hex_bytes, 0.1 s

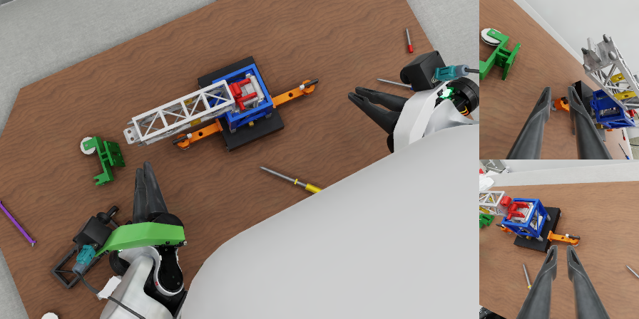R 145 656 194, -66 50 57, 73 26 63, 10. L -125 724 107, -19 25 95, 60 -74 31, 17. Camera 817, 0 99 17, 100 0 0

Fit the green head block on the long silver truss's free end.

8078437DA7FD8127CFC0580E7ED80E8177D686593E
